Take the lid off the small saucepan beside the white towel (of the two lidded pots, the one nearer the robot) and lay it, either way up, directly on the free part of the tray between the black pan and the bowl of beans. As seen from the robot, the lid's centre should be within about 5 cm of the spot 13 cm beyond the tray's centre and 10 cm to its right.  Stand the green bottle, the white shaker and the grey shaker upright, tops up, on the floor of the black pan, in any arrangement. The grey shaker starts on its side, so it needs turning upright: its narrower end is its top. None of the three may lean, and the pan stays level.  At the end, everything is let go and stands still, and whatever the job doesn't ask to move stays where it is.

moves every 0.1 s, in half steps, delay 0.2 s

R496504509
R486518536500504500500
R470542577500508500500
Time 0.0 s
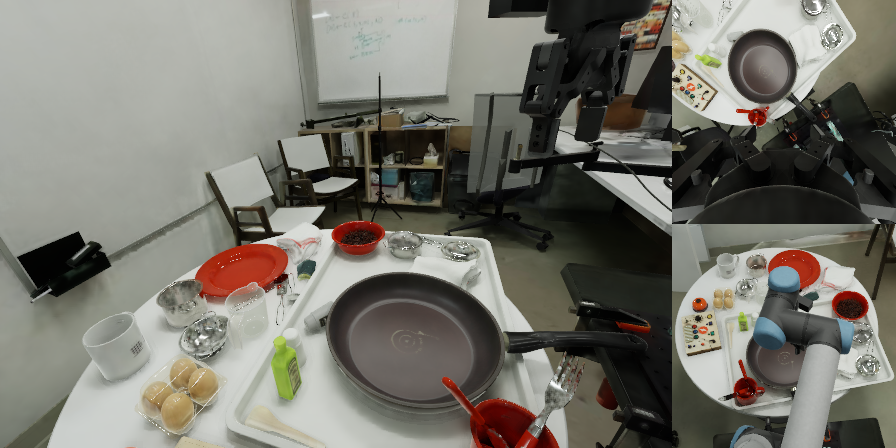C526 R559523330503600498588498548085

R457570626500514500500
R452604675501520502500
R457640718501526502500
R471620680500522500500
R486646701500524500500
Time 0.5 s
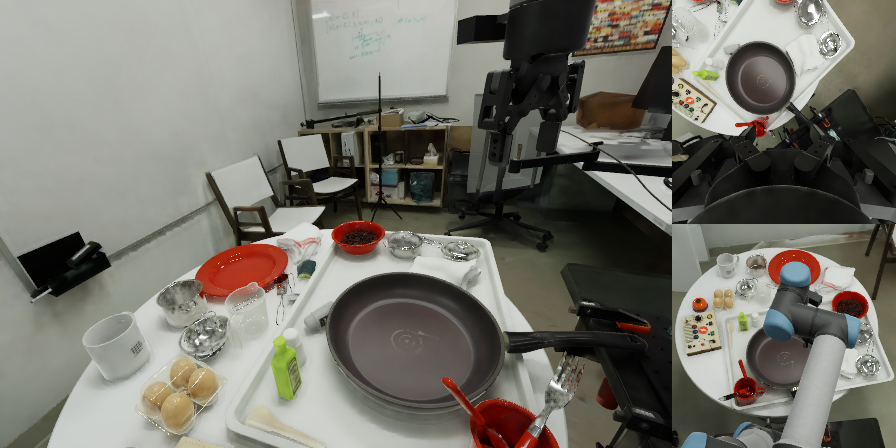C526 R553531347502600499591499542085

R508670716500526500500
R513642672500522500500
R533670691500524500500
R558692695500528500500
R553658654498522501500
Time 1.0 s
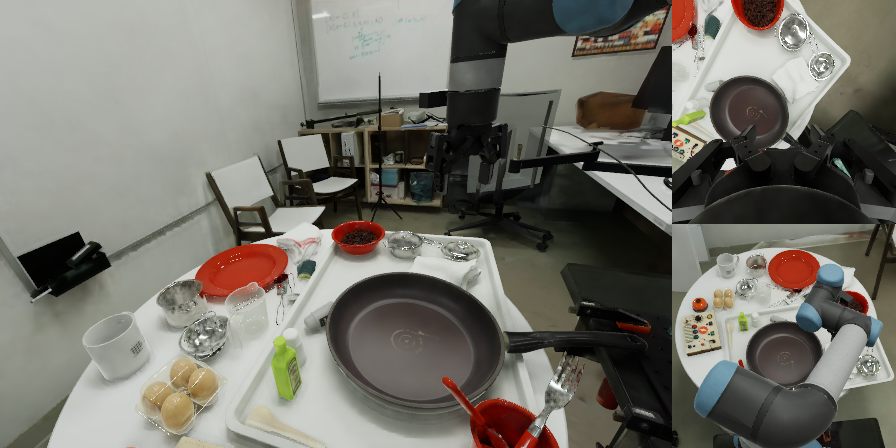C526 R552555380501600500596499529085

R573678656498524501500
R589686647501524502500
R575650611500520500500
R587656604500520500500
R590648589500518500500
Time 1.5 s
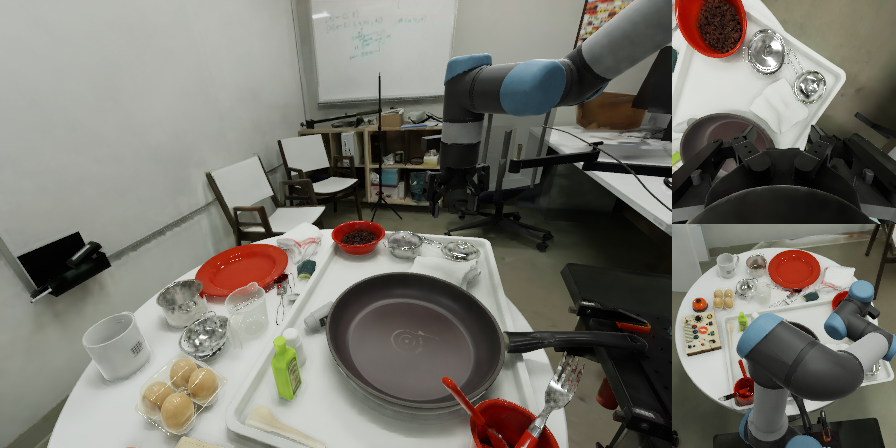C526 R561579402500600500598500518085

R587638575500518500500
R573612555500514500500
R551578533498510501500
R532548516
R517528506
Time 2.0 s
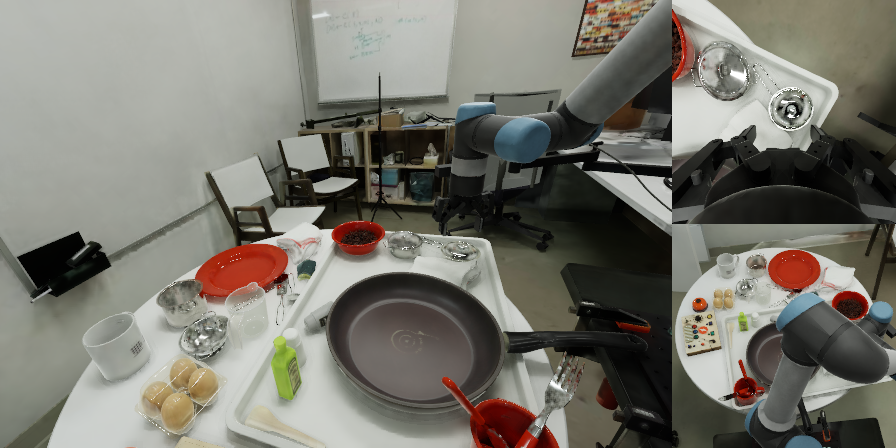C526 R573598414500600501600500510085

R509516500
R505510497
R502506496
R502504496
hold
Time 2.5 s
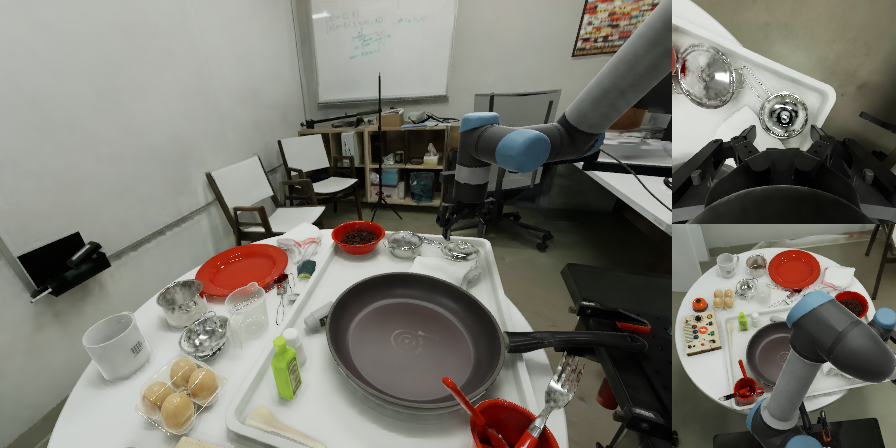C526 R575601415500600500600500508085

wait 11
R500508507
R501518513
R500528521
R502528520
R502528515500500500490
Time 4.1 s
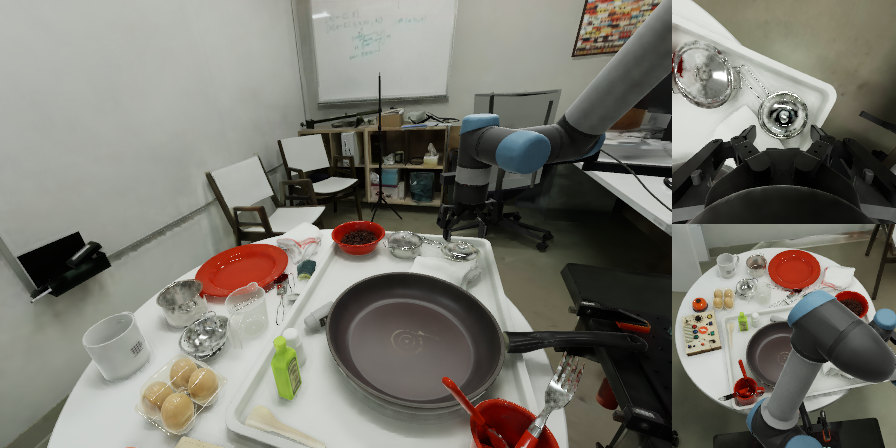C526 R575602416500600500600500508085

R503526510500500500490
R504520507500500500460
R503514505500500500460
R502510503500500500460
R502508503500500500460
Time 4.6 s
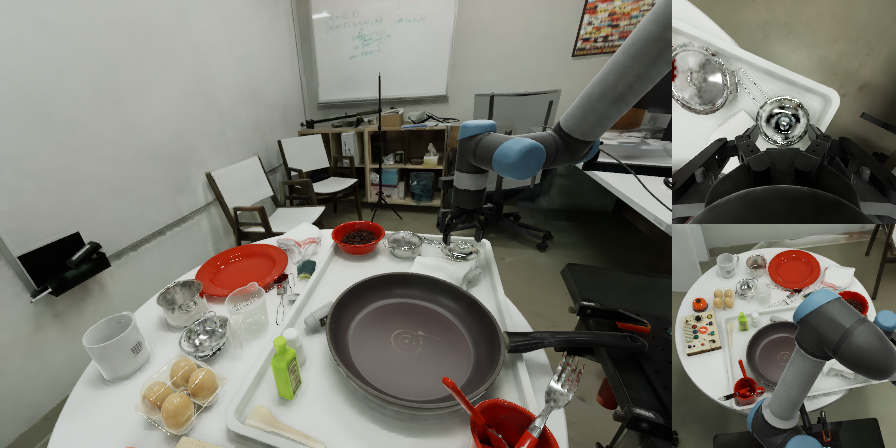C526 R575605417500600500600500509075

R502506503500500500460
R502506503500500500460
R501504502500500500461
R503504501500500500464
R502502499500500500474
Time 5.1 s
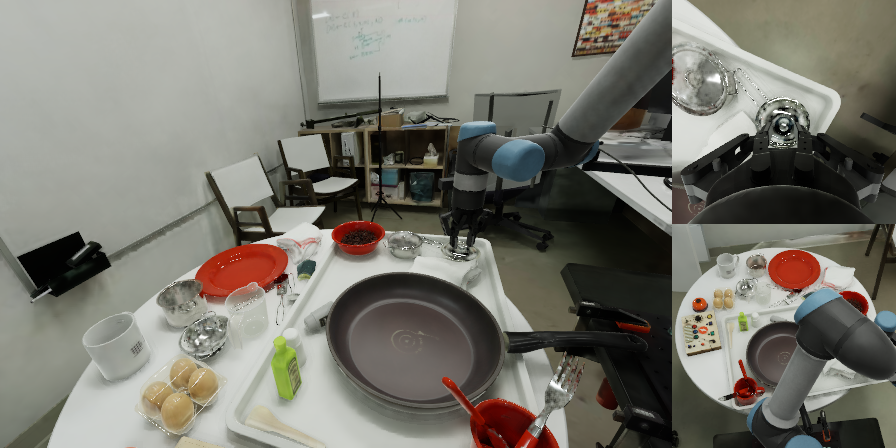C526 R575606418500600500600500509020

R502500499500500500486
R502500499500500500487
R501500497499500498487
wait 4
R494466494
R489432488
R470404468
R451384450
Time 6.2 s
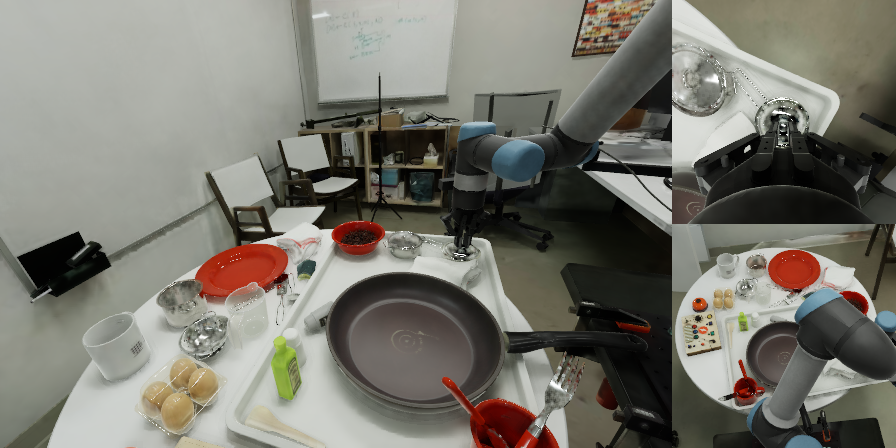C526 R575603417500600499600500509014

R438382436
R430386430
R434400432
R441414437
R456438456
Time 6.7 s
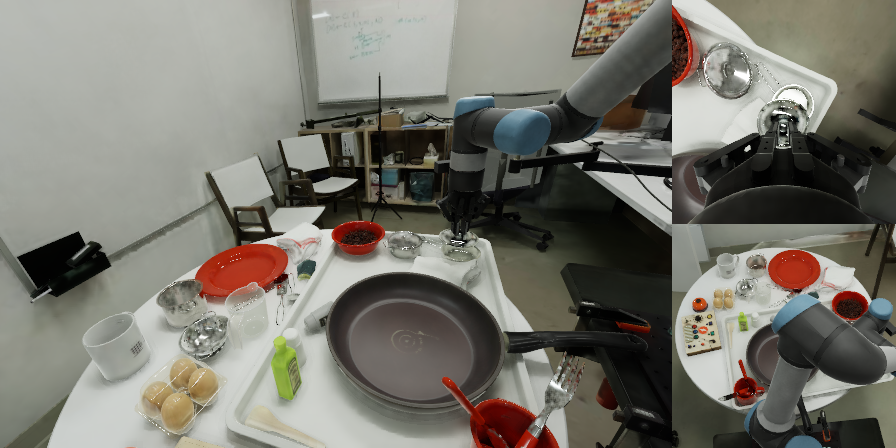C526 R568589410501600499600500509014

R472458472
R482474485
R489484493
R494488497
R495490499
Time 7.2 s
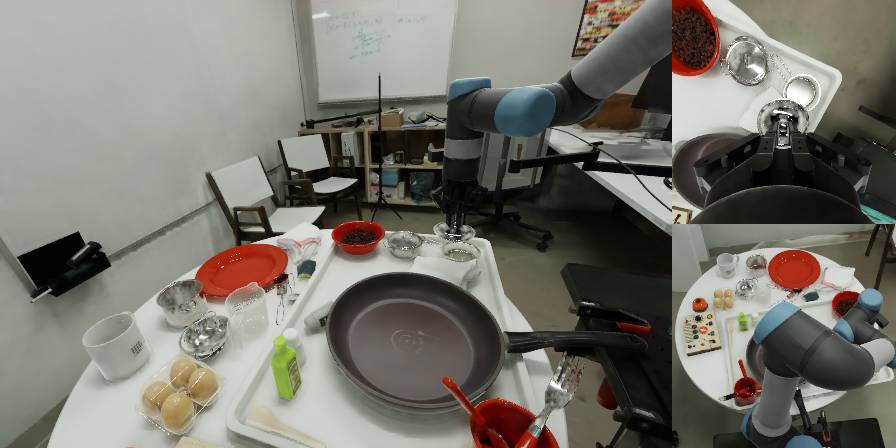C526 R563582404501600499600499509014

R497492499
R498494501
hold
hold
hold
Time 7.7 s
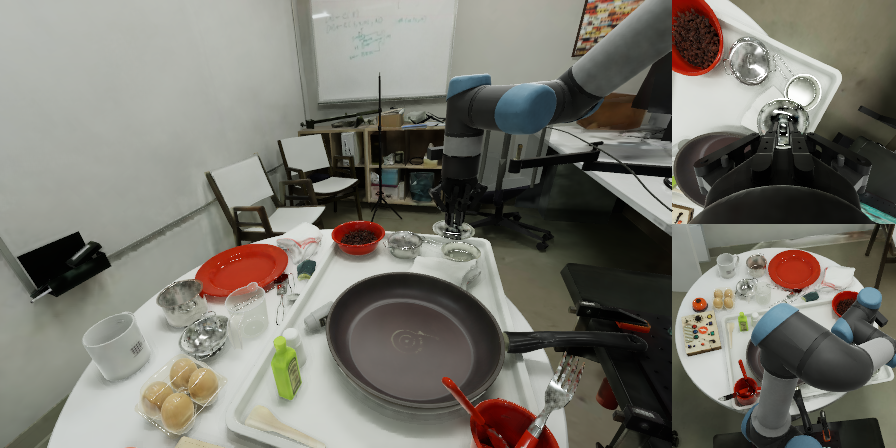C526 R563581404500600500600500509014

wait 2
R485506506
R442518519500504500490
R378538533500506500490
R307566541500510500490
R243596534500512500490
R283586523500510500490
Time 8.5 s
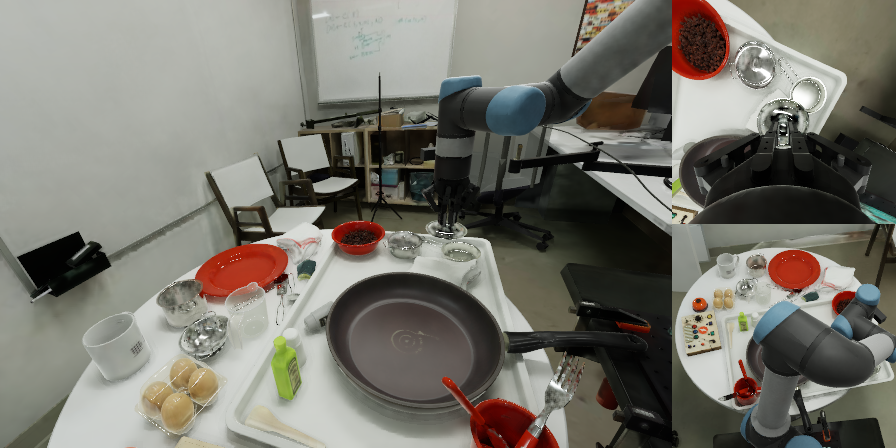C526 R554583407500600500600500507014

R256606501500512500490
R251618479500512500490
R304598476500508500490
R312600465500508500490
R353584464500506500490
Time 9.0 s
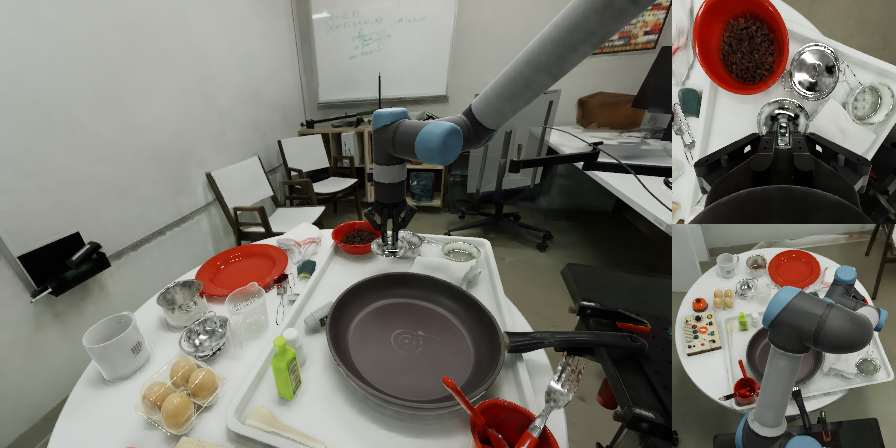C526 R515599409500600500600500501014

R398564471
R435544479
R465528488
R484516493
R493512495
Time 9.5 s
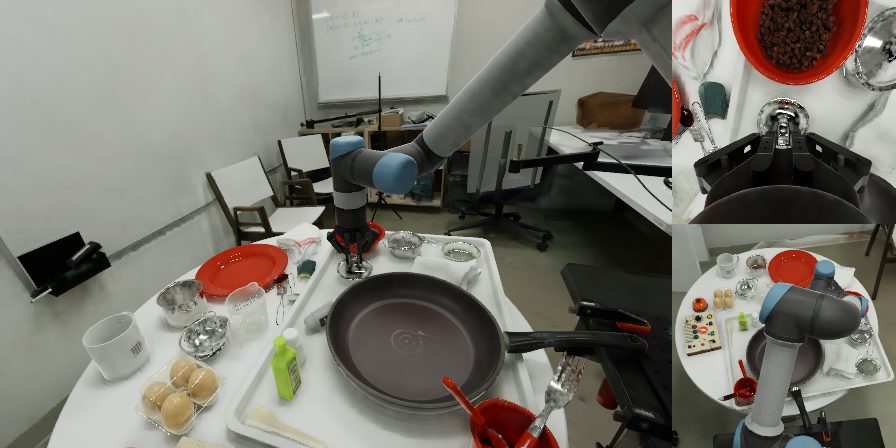C526 R500606405500600500600500499014

R498508497
R499506498
R499504498
hold
hold
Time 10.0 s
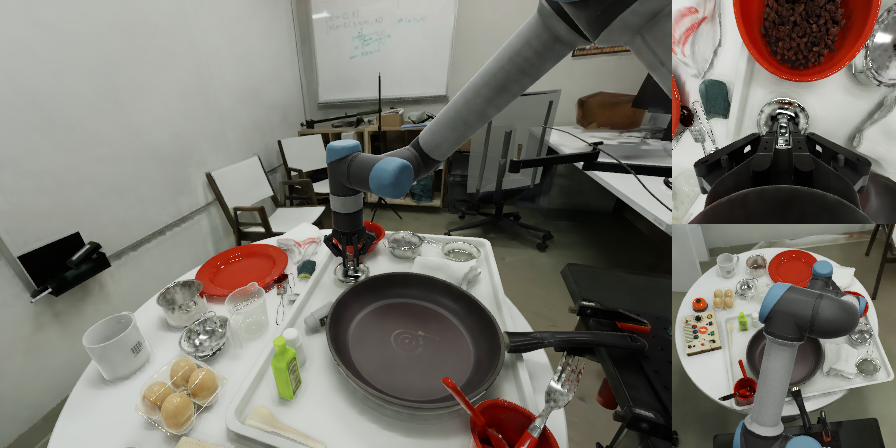C526 R499608405500600500600500498014

hold
R501506502
R501514502
R501516502
R502516499
R502514499500500500540
R502512499500500500540
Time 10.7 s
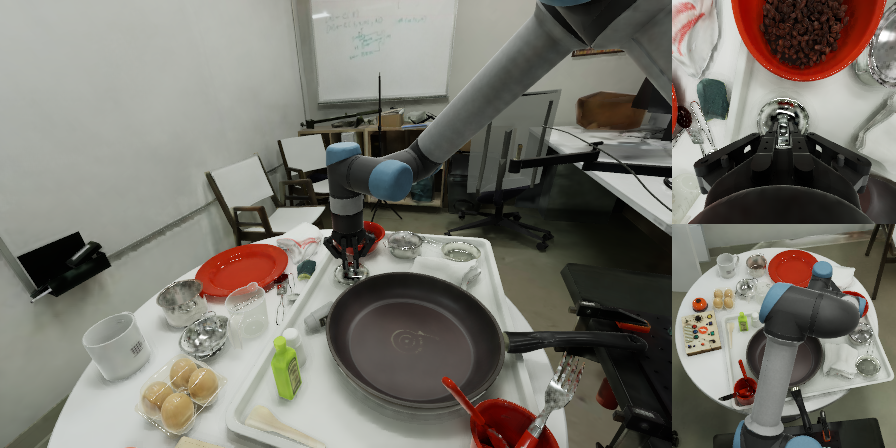C526 R499609405500600500600500498014

R502510499500500500540
R502506499498500501540
R498478485498500501534
R492450470497500499519
R487438457499500498505
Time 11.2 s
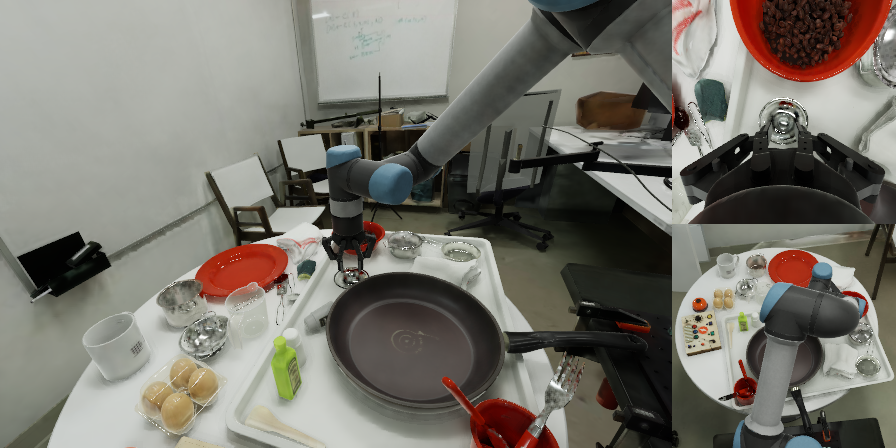C526 R499610404500600500600500498052

R482430448
R485446458
R489462469
R496476481
R500484491
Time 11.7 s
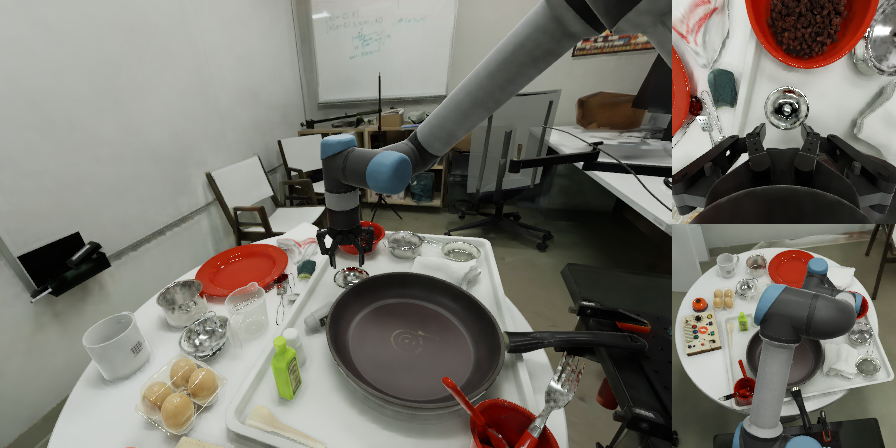C526 R497603399500600500600500498056

R501490495
R502496499
hold
R502502503
R502504503
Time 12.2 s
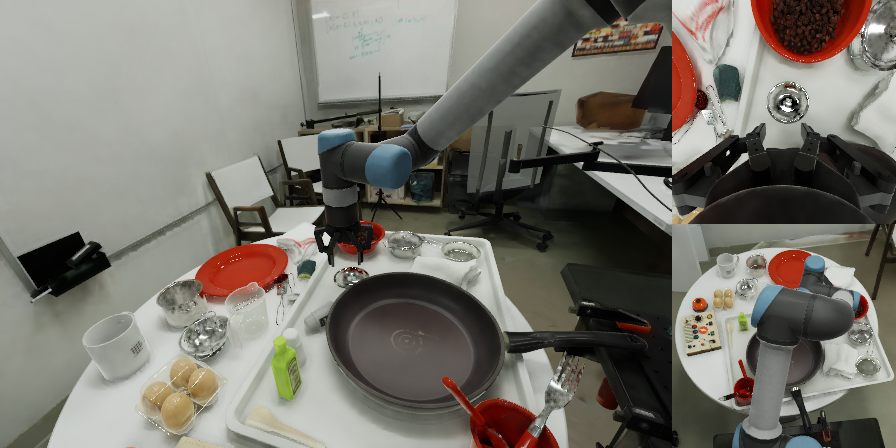C526 R496600397501600500600499498056

R502504503
R502504503
R502504503
hold
hold
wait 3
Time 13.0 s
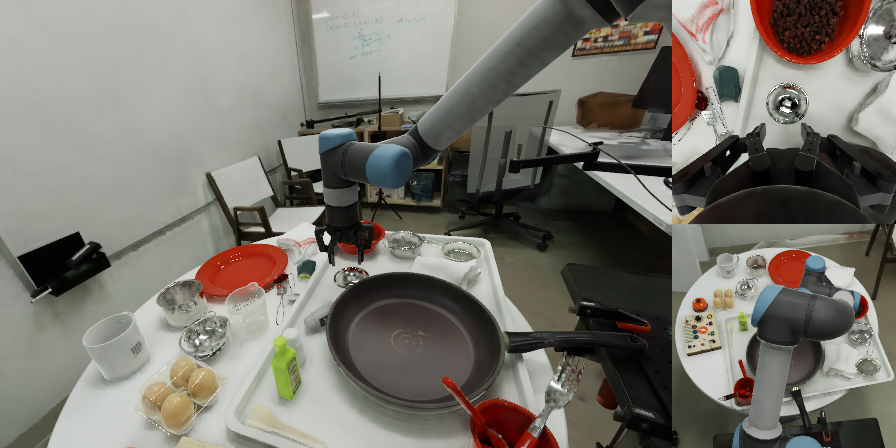C526 R497601398500600500600500498056

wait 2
R492496491
R477490467500506500500
R452480433500512500500
R428468389500522500500
R404454348501528502500
R389442310501534502500
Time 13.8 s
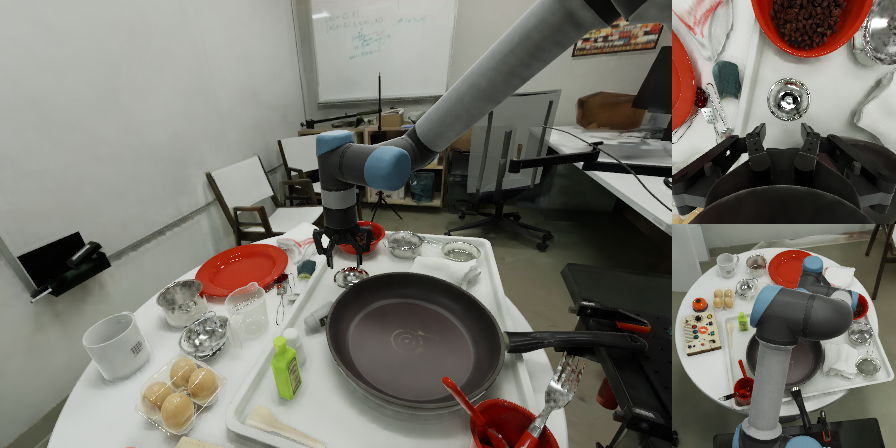C526 R492600391501600499600499494056

R383432279501540502500
R409442321501532502500
R416440308501532502500
R424438302501534502500
R428436290501534502500
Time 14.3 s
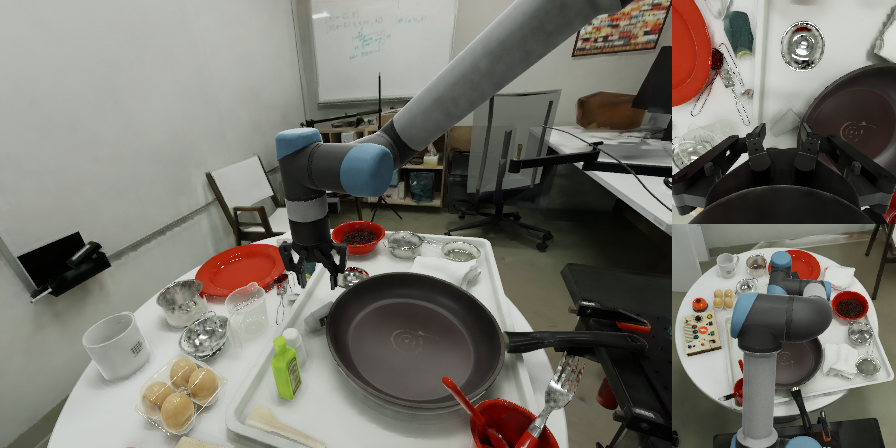C526 R478593363501600499597499476056

R436436290501534502500
R448442313501530502500
R462452353501524502500
R477464403501516502500
R485474442501508502500
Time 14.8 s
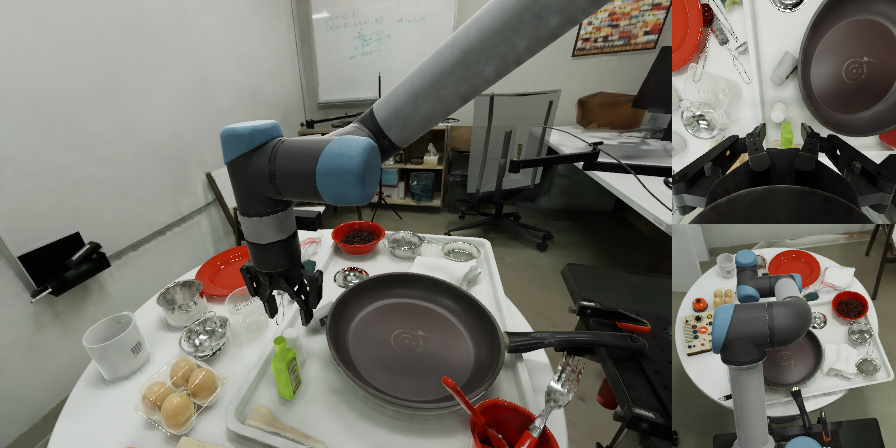C526 R470586335501600500592499461056

R489480469
R493484483
R493486492
R495486496
R496488498
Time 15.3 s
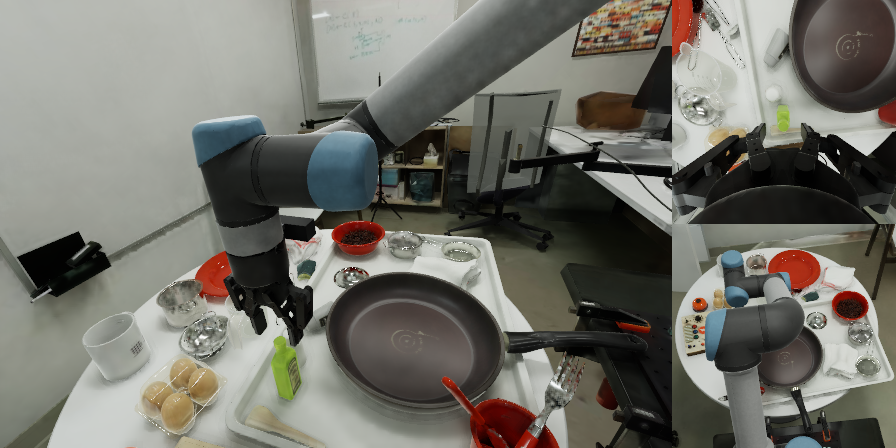C526 R469585329501600500591499458056

R497490499
R497494499
hold
hold
hold
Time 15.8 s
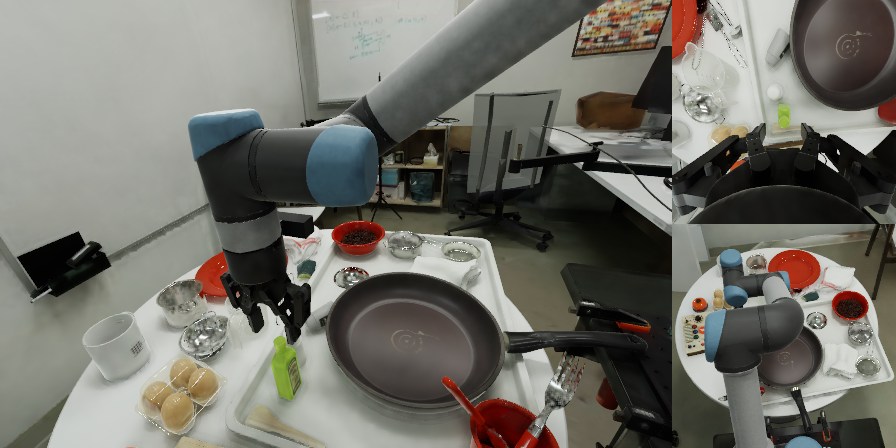C526 R468583329500600500591500459056

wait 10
R503514501
R503526501
R503536501
R503544501
R503548501
R503546501
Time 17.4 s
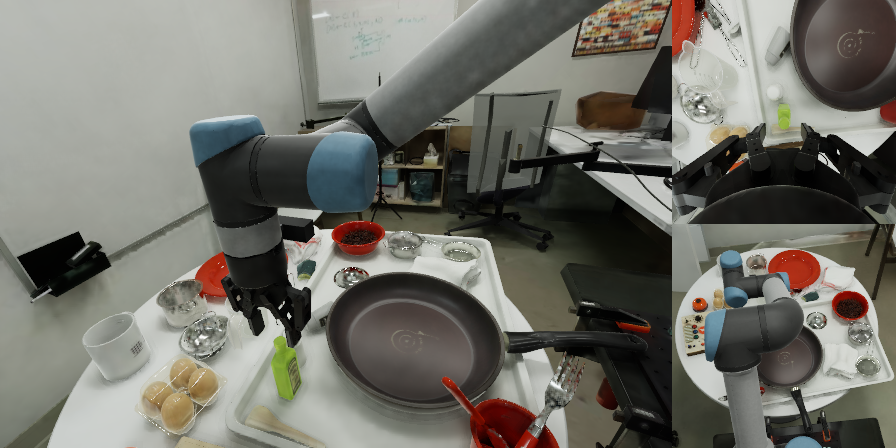C526 R468586329500600500591500459056

R503546501
R503548501
R501548502
R501550502
R503550501500498500500
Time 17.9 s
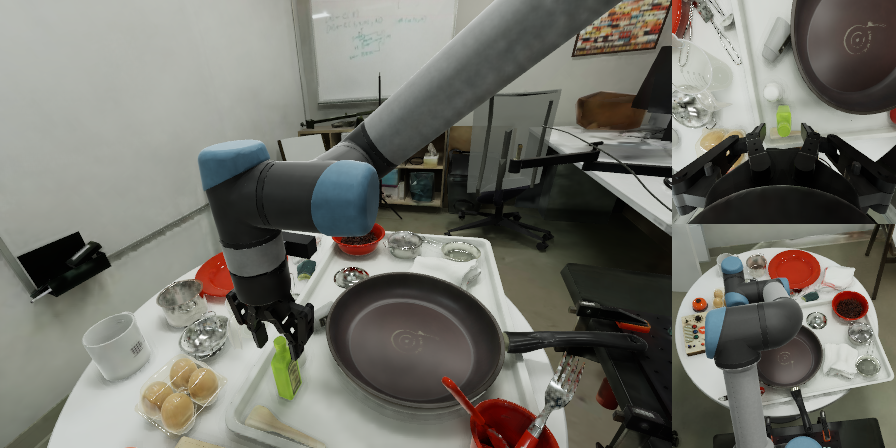C526 R468594329500600500591500459056

R503546501
R503540501
R503534501
R501524502
R501516502
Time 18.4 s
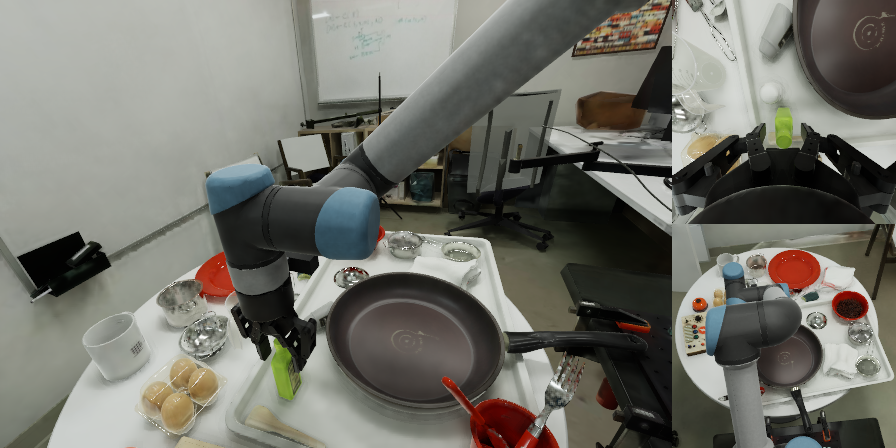C526 R468600329500600500591500459056

R501508502
R503504501
R502502499500500500460
R502502499500500500460
R500500500500500500460
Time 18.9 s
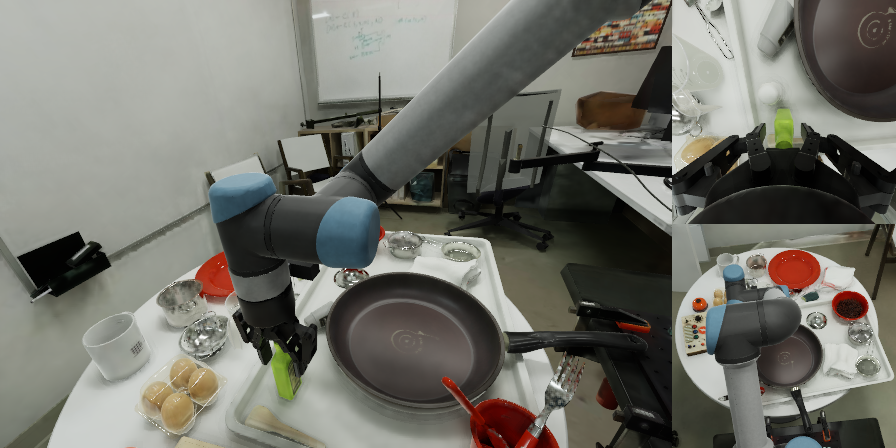C526 R468602329500600500591500459056

hold
R500500500500500500460
R500500500500500500470
R500500500500500500474
R500500500500500500475
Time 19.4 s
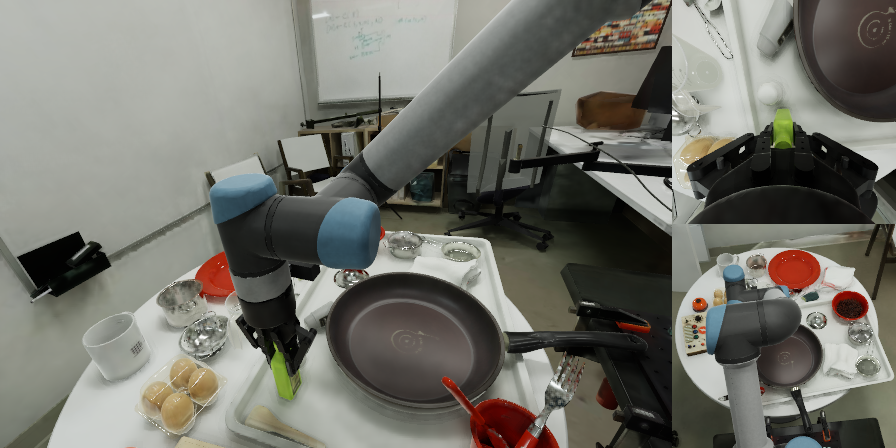C526 R468602329500600500591500459025

R500500500500500500475
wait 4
R501466502
R503432501
R524400502
R542376506
R562376508
R578382508
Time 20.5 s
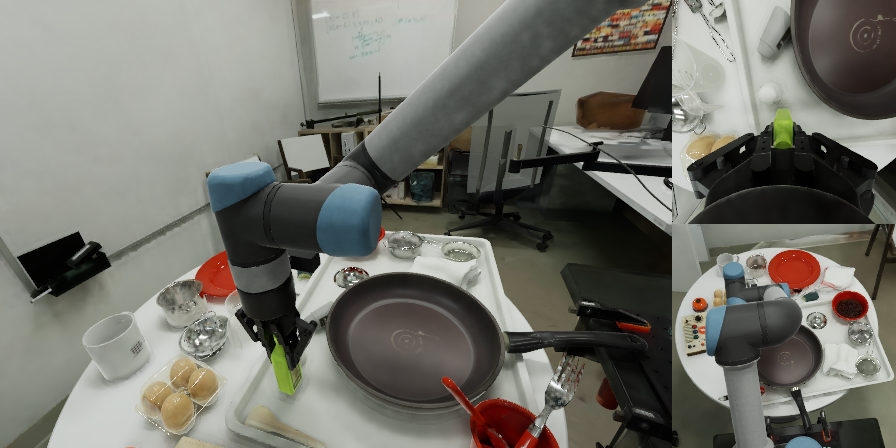C526 R470595329501600500591499459025

R578400508
R574416508
R554440506
R536460502
R519474501
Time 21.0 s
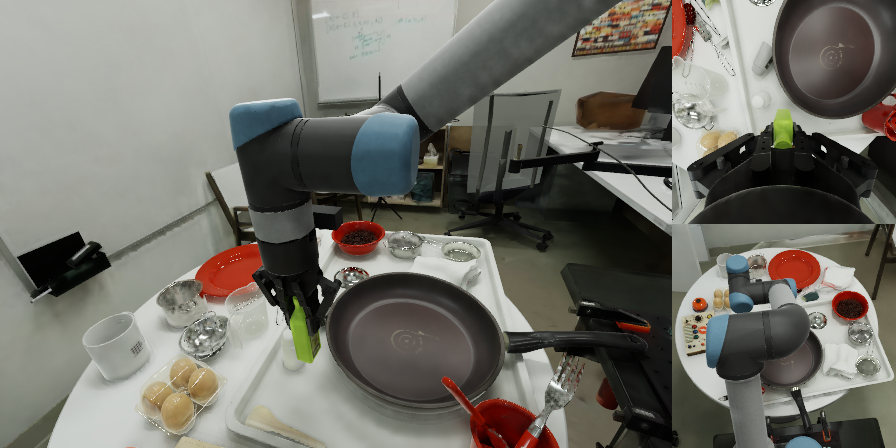C526 R481580330501600500591499459025

R510484501
R504488500
R503492501
R500492500
R500496500
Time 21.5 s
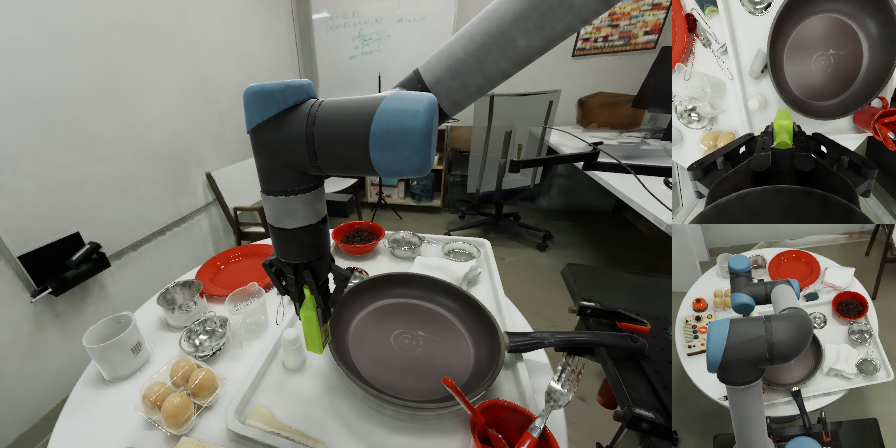C526 R483577331501600500591499459025

hold
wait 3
R512508505
R543524515500506500490
R589546527500512500490
R641566537500518500490
